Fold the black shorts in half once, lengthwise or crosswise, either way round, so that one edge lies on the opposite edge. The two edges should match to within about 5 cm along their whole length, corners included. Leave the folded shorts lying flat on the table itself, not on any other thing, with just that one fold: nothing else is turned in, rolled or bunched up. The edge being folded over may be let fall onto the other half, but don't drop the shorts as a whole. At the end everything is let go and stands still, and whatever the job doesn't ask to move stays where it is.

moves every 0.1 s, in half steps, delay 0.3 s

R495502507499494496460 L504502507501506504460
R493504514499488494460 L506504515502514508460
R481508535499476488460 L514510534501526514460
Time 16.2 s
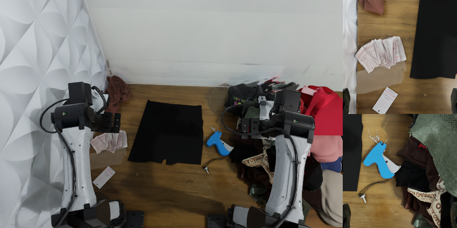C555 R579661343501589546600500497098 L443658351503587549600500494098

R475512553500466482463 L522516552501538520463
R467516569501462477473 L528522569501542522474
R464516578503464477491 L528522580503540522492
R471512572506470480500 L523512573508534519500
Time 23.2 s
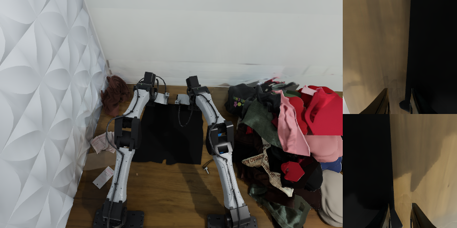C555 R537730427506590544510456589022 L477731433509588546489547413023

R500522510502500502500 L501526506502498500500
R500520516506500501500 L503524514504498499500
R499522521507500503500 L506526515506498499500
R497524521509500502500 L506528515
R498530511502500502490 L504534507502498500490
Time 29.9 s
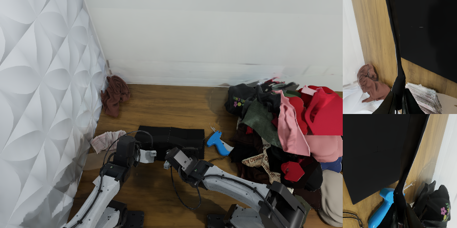C555 R525705344512562577494423563008 L466706350515564576490577437008

R499498494525510519492 L494486501527494494493
R498488500523510519492 L494470512527494494493
R498480502520510518492 L495468513525494494493
R499476504518508516492 L495464513523494495493
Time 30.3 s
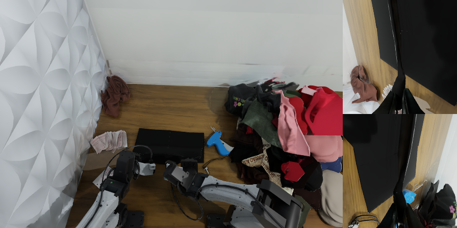C555 R525714338512558581495419559008 L465716343516561578490579440008

R499470506516508515518 L495460513521494495519
R499470504516506515518 L496458511521496495519
R498464492511506514518 L494454499516496496518
R496458482506506515505 L493452489510496498500
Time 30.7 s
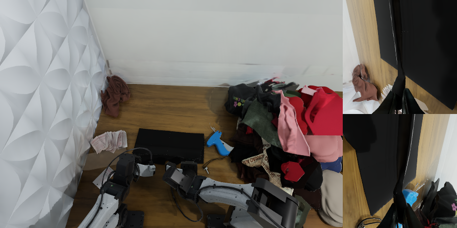C555 R525715338512556582497417556010 L465717343516558580491581443010

R496444472495504513500 L491440477498496500500
R495430468485506514500 L490424474488496501500
R494412466473506516500 L490404474480494503500
R502410463462504515500 L489402468470494503500
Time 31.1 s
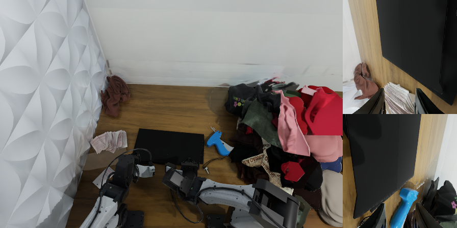C555 R525714336512555582499417556029 L465716341516558580491581443030

R510414465459502509500 L489412468466496504500
R517420465458502505500 L487420468464496504500
R522438472466502502500 L489436470472498502500
R523450474472502502500 L490446474480498501500
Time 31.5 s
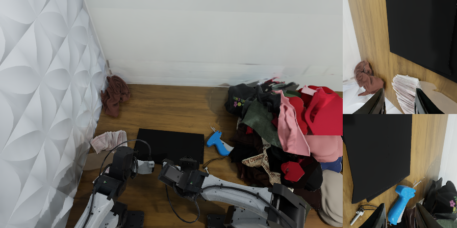C555 R521701333509565576505424564030 L465701339514567573490574434030

R522476479480500501500 L490462476492498500500
R517486484486500501500 L492472481
R512490489492500502500 L493474487505496497500
R505486493 L495468495509496496500
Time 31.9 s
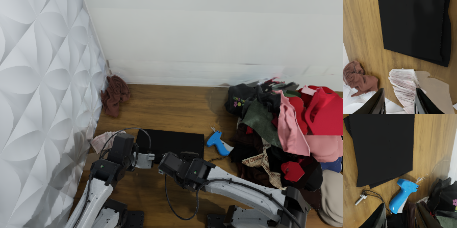C555 R521691331508575565507434575030 L465693337512579560488561422030

R502482498499500506500 L496466499513496495500
R502480498502500508500 L494464501513498495500
R500482500502502508500 L497468503511498495500
R502486500501500506500 L498476502509498496500
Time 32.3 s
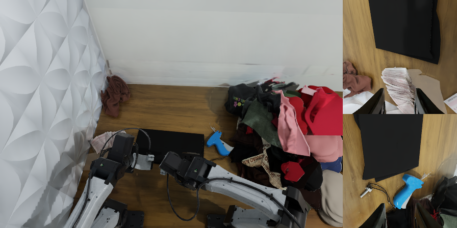C555 R523692329510578561505438578030 L464694335511582556488557419030

R502488500 L500488502
R502494500
hold
hold
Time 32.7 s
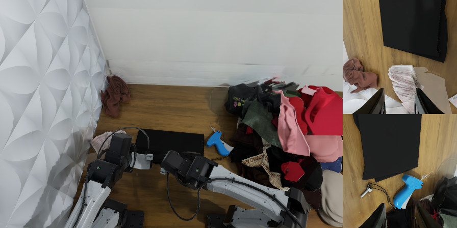C555 R523691329508578561507438578030 L464690335512578561489562422030

hold
hold
hold
hold
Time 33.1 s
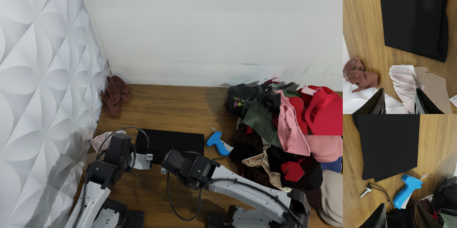C555 R523690329508578562508438578030 L464690335512578561490562423030

hold
hold
hold
hold
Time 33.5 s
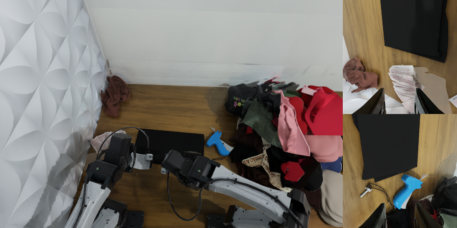C555 R523690329508578562507438578030 L464690335512578561490562422030

hold
hold
hold
hold
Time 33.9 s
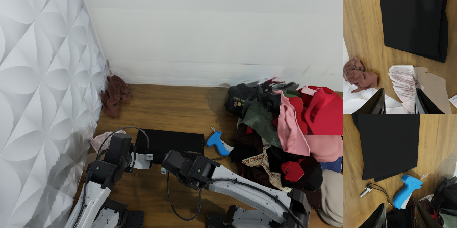C555 R523690329508578562507438578030 L464690335512578561490562422030

done
